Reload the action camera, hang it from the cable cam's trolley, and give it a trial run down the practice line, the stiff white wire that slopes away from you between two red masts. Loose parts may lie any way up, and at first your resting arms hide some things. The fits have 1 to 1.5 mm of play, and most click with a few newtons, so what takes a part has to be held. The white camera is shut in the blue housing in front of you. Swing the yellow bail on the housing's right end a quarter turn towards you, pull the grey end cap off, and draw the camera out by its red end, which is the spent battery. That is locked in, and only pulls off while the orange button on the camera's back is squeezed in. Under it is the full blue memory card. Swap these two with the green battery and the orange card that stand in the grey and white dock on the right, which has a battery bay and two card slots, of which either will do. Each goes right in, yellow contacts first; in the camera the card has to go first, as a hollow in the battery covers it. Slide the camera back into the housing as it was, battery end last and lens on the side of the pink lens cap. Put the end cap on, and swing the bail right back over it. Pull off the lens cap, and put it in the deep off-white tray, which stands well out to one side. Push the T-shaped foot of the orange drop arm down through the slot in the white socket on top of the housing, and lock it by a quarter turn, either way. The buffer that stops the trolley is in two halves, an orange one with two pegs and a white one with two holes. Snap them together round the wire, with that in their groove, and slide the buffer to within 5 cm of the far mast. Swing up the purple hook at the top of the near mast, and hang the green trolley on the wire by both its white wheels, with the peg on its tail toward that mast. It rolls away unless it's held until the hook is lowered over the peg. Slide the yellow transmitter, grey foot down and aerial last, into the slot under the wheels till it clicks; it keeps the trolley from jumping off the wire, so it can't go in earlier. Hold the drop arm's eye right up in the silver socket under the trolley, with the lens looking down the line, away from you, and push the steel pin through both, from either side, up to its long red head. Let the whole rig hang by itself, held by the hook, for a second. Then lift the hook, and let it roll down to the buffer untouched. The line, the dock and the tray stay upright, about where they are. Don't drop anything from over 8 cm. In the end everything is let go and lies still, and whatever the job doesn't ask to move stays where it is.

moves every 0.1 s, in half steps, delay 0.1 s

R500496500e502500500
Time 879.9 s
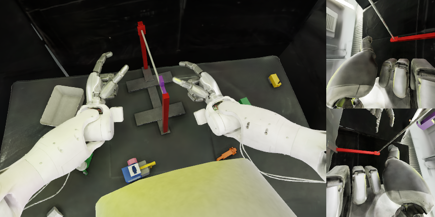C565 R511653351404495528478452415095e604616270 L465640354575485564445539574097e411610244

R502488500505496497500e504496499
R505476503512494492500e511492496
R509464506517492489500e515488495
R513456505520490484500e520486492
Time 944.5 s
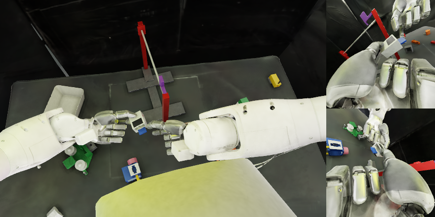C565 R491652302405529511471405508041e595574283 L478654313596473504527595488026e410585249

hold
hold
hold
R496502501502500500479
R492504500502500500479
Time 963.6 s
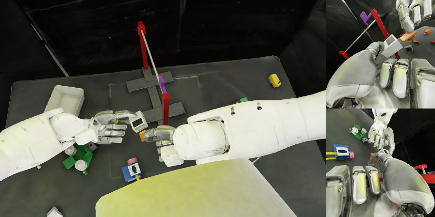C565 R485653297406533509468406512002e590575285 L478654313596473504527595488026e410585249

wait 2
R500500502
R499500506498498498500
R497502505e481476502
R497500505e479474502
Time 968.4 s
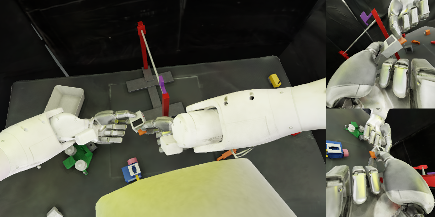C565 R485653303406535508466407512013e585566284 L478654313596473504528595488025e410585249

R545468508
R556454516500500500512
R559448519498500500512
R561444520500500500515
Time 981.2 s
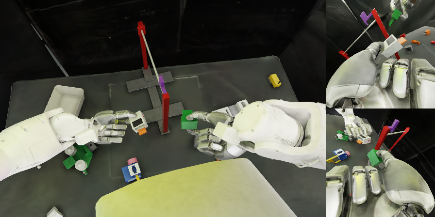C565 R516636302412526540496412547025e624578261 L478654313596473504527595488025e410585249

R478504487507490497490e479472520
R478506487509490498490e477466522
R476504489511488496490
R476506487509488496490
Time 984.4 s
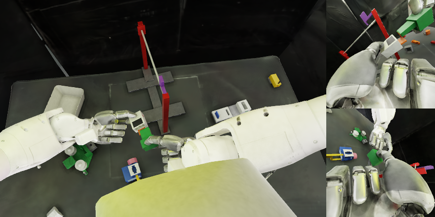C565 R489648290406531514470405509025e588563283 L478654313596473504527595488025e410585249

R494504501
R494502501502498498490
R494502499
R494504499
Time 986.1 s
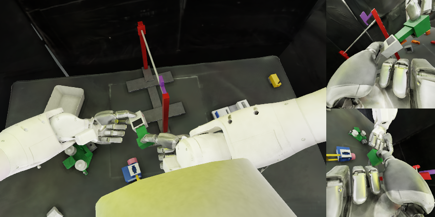C565 R486650292406531512470405506025e584563284 L478654313596473504527595488025e410585249

R499500504
R499502506
R497502505
R497502505
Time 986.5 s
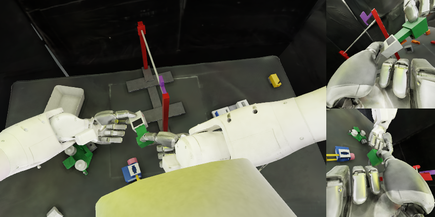C565 R486650293406531512470405506025e584563284 L478654313596473504527595488025e410585249

R497500505
R497500505
R499502506
R499502506
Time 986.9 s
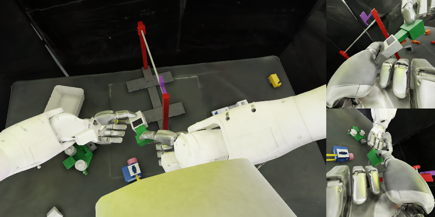C565 R485650294406531512470405506025e583563284 L478654313596473504527595488025e410585249

R497502505
R497500505
R497500505
R497502505
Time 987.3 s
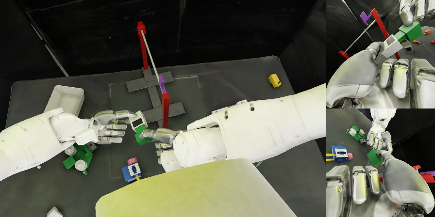C565 R485650296406531512470405506025e583563284 L478654313596473504527595488025e410585249

R499502506
R499500506
R497500505
R497502505
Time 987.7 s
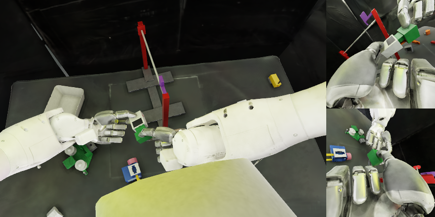C565 R484650297406531512470405506025e582563284 L478654313596473504527595488025e410585249

R497502505
R499502506
R499500506
R497500505
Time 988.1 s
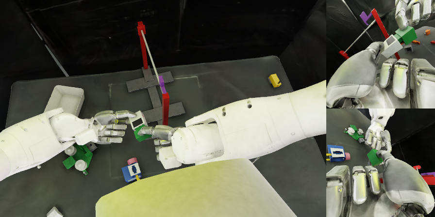C565 R484651298406531512470405506025e582563285 L478654313596473504527595488025e410585249

R497502505
R497502505
R499502506
R499500506
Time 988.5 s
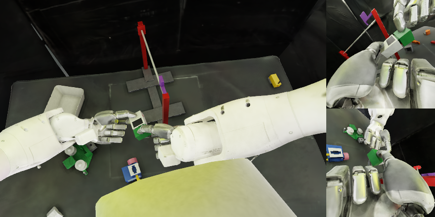C565 R483651299406531512470405506025e581564285 L478654313596473504527595488025e410585249

R497500505
R497502505
hold
hold
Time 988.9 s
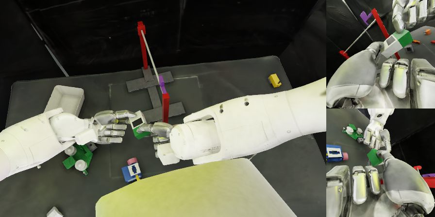C565 R483651300406531512470405506025e580564285 L478654313596473504527595488025e410585249

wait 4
R500500500500498500490
R500500502
R499500504
hold
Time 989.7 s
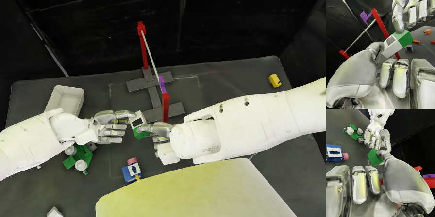C565 R483651300406531511470405506025e580564285 L478654313596473505527596488025e410585249

hold
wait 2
R500500502502500500515
R500500502502500500515
R500498502500500500514
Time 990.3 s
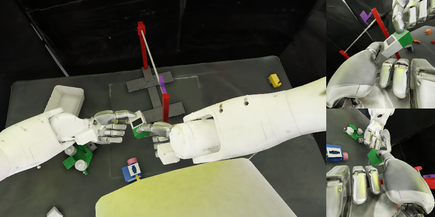C565 R483651300406531511470405506029e580564285 L478654313596473504527595488025e410585249

hold
hold
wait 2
R511498498
R521494498
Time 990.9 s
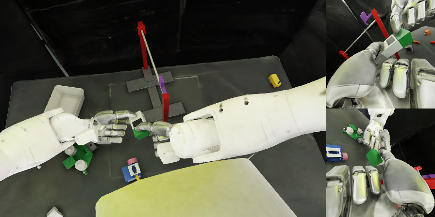C565 R483651301406531511470405506035e581563285 L478654313596473504527595488025e410585249

R516494500
R515494499
R517494498
R517494498
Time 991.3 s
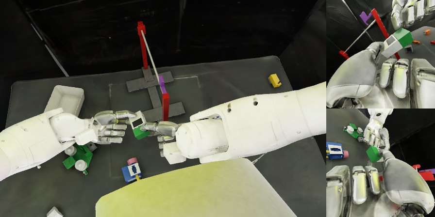C565 R487650300406531511470405506035e584562284 L478654313596473504527595488025e410585249

R515496497
R513496499
R511496498
R511496498
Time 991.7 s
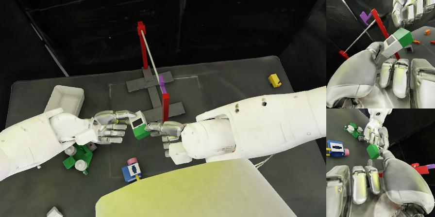C565 R490649300406531511470405506035e587561282 L478654313596473504527595488025e410585249

R511496498500500500512
R508496500500500500512
R506496499500500500507
R507498497
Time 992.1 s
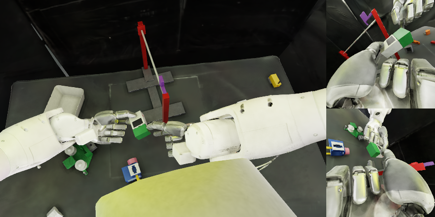C565 R492648300406531512470405506045e589560281 L478654313596473504527595488025e410585249

R507498497
R506498499
R506498499
R506498499
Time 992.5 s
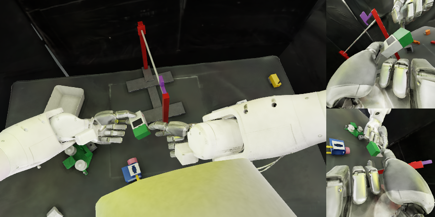C565 R493648300406531512470405506046e590560281 L478654313596473504527595488025e410585249

R506498499
R506498499
R507496497
R505496497
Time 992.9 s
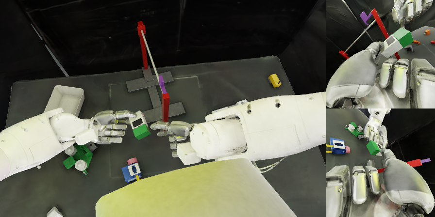C565 R495648299406531512470405506046e591559280 L478654313596473504527595488025e410585249

R504498499
R506498499
R504500499
hold
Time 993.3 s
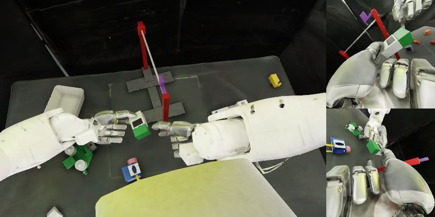C565 R496647299406531512470405506046e592559279 L478654313596473504527595488025e410585249

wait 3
R511512506501504496500e500502502
R548548525500514484500e497504503
R601590545499528469500e492508507
R652620554500536453500e490514508
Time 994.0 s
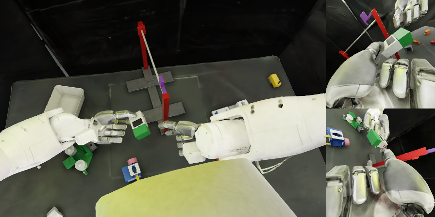C565 R504655303410539519462408509046e592560280 L478654313596473504527595488025e410585249

R703634553503540439500e489518512
R745628540503540429500e487520512
R776604522503536421500e487520512
R785566506504530417500e487520512
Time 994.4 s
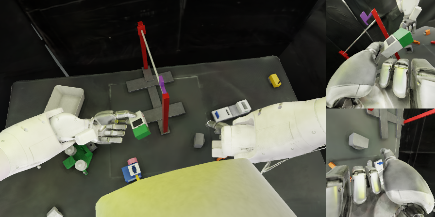C565 R550681313446573542428434523046e590563282 L478654313596473504527595488025e410585249

R778528494502524416500e488518510
R749496487501516422500e488518510
R702476485500510436500e490514508
R649468486498506452500e493510505
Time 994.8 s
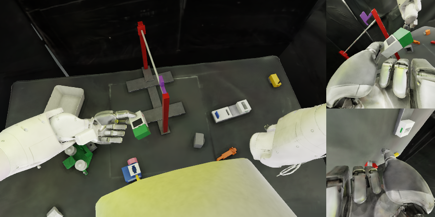C565 R606686312502588548408483536046e587567284 L478654313596473504527595488025e410585249

R586476492498502471500e495506503
R531490499499500487500e498504502
R506498499
hold
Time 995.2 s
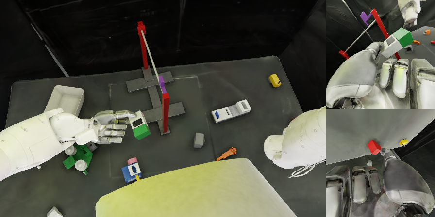C565 R622682310519586547407500537046e586568285 L478654313596473504527595488025e410585249

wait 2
R501508504
R504518509
R504522511e462522514
R504520509e449522517
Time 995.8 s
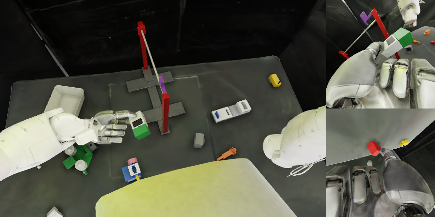C565 R622685311520586547407501538046e585570286 L478654313596473504527595488025e410585249

R501520513
R504522511
R504522511e461526510
R504520509e451528510
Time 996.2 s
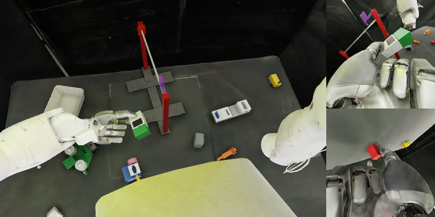C565 R623689314520586547407501538046e579575288 L478654313596473504527595488025e410585249

R501520513
R504520511
R503516507500502500489e464524504
R503510505500502500489e452522504
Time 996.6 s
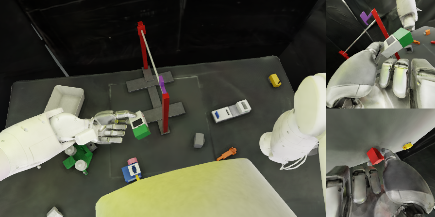C565 R624693316520586547408501538045e573580289 L478654313596473504527595488025e410585249

R497506505500498500460
R500502500500500500465
R500500500500500500477
R500500500500500502477
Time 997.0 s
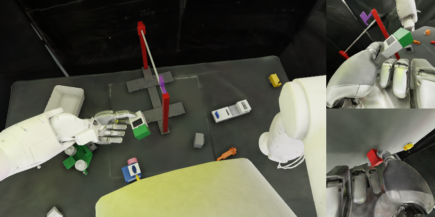C565 R624694317520586547407501538026e568583290 L478654313596473504527595488025e410585249

R500500500500500502477
hold
hold
R500496500
R500492500
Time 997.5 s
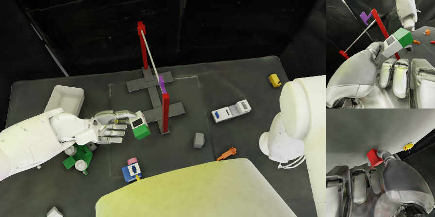C565 R624694317519586547407500538026e567582290 L478654313596473504527595488025e410585249

R500482500e473492500
R500474500e467486499
R497452503
R500432502
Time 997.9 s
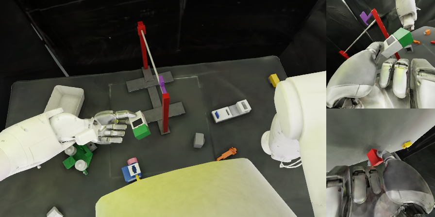C565 R624689316519587546407500538026e564579289 L478654313596473504527595488025e410585249

R499454504
R500486502
hold
hold
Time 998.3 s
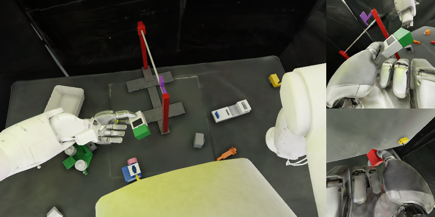C565 R624682316519586546408500538026e563572288 L478654313596473504527595488025e410585249

hold
R494498501501510513490
R489498502501520523490
R485496503502524527490
R483496504502524529490
R482496506502524529490e543464489
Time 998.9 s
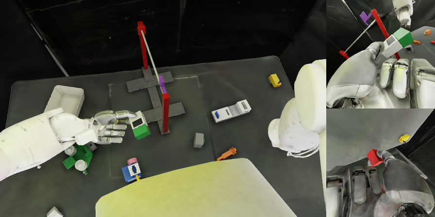C565 R621682317511589545415485551026e567566287 L478654313596473504527595488025e410585249

R480496506504524529490e546466488
R480496506504524529490
R478496507504524529490
R476494509504524528490
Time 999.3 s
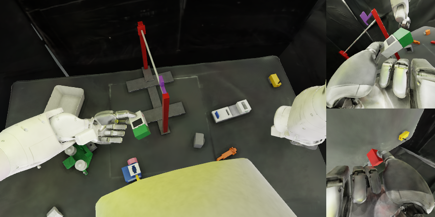C565 R617681318500589546431467564026e574560285 L478654313596473504527595488025e410585249

R476494509504524528490
R475494511504524528490
R475494511503526525490
R484496507503516515490
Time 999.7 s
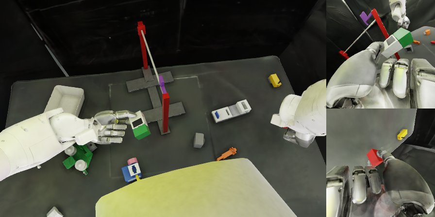C565 R611680320491587549452453574026e580556282 L478654313596473504527595488025e410585249

R484496507503514515490
R477496509503520523490
R484496507502516517490
R486496507500516516490
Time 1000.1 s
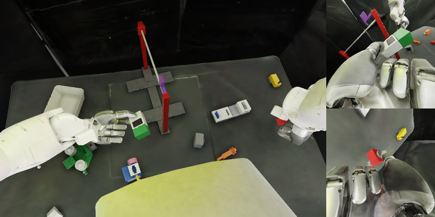C565 R607679322486584552468446578026e584555280 L478654313596473504527595488025e410585249

R479494512501520523490
R484494509502514517490
R484494509502514517490
R479494510501520523490
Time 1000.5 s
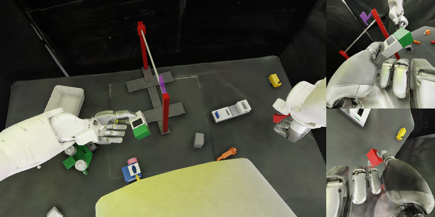C565 R604678324481581555485442580026e588554279 L478654313596473504527595488025e410585249

R484496509500516516490
R484494509500516516490e536502487
R479492512501520523490e547504482
R486494507502514517490
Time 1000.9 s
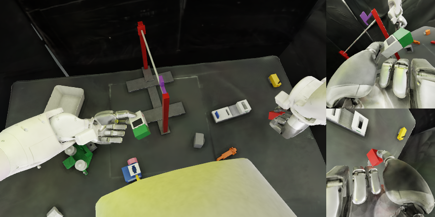C565 R599676326477578559504441580026e594554277 L478654313596473504527595488025e410585249

R486496507502514517490
R479494512501520523490
R486494509500516516490e538512484
R486494509500514518490e546516479
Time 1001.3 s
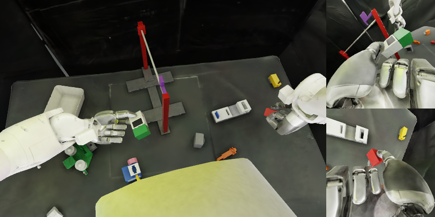C565 R596675328474574562522441578026e600556274 L478654313596473504527595488025e410585249

R481492514501520525490
R486494509500514516490
R488496508500514516490
R481494512501520525490e544526477
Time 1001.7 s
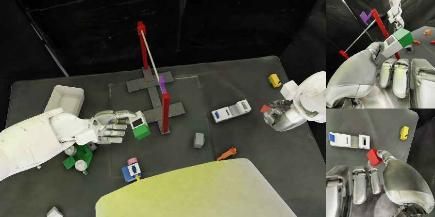C565 R593673330471569566538445574026e607558271 L478654313596473504527595488025e410585249

R486496509500514518490e544526477
R490496508500514518490
R483494513501520525490
R488496510500514516490
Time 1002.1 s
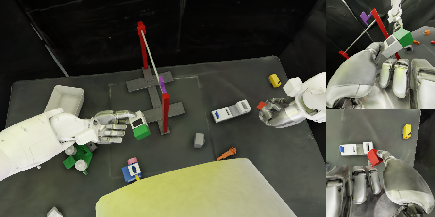C565 R589672333469564570555452568026e613563267 L478654313596473504527595488025e410585249

R488496510498514518490e529526482
R481494512498518526490e536536477
R490498506499514516490
R490496508499512516490
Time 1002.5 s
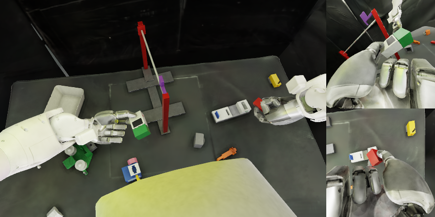C565 R586671335468560573569462562026e618568264 L478654313596473504527595488025e410585249

R485496511499516522490e522530484
R488498510500514518490e525534481
R492500508499512516490
R488498510498514518490
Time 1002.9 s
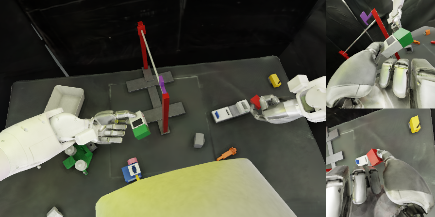C565 R584670338467556576579472555026e622573262 L478654313596473504527595488025e410585249

R488498508498514518490e515528489
R492500507499508512490e518528483
R497504503497508512490
R493502505497510514490
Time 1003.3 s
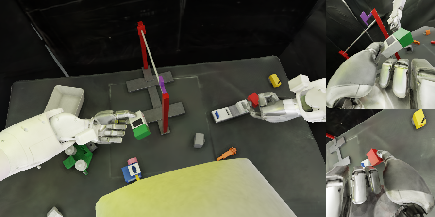C565 R582670339467553578586482548026e624578260 L478654313596473504527595488025e410585249

R492502507497510514490
R492502507499508512490e508524490
R492500507500506510490e511528486
R500506502499506506490
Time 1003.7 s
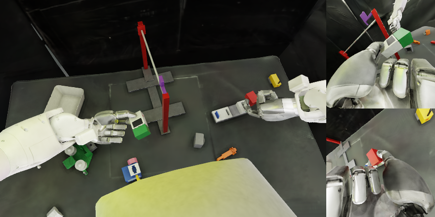C565 R580670341467551580590491543026e624581260 L478654313596473504527595488025e410585249

R500506502499504504490
R500506502499502504490
R497506503499502506490e505520495
R497506503499504506490e506522491
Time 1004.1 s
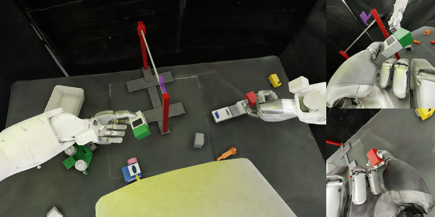C565 R579671342468550580591494540026e625583260 L478654313596473504527595488025e410585249

R500510498
R498506502499502504490
R497506503499504504490
R497506503499504504490
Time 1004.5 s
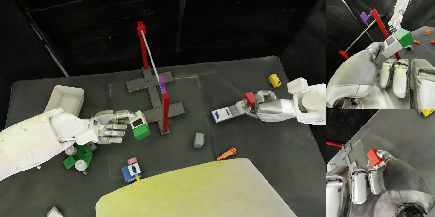C565 R579672342468550581592498538026e625586259 L478654313596473504527595488025e410585249

R498506502499502504490e504520493
R498504502499502506490e506522489
R502508498
hold
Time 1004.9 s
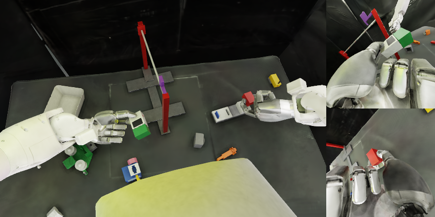C565 R579673342468549581593501537026e626589258 L478654313596473504527595488025e410585249

hold
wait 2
R500502500
R500506500
R498506498
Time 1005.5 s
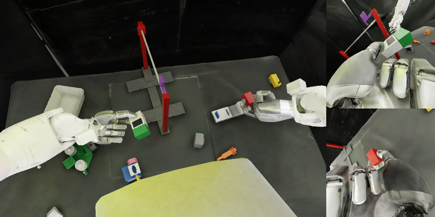C565 R579674342468549581593501537026e625589259 L478654313596473504527595488025e410585249

R498506498
R500506498e504514491
R502506500e504516491
R504510499
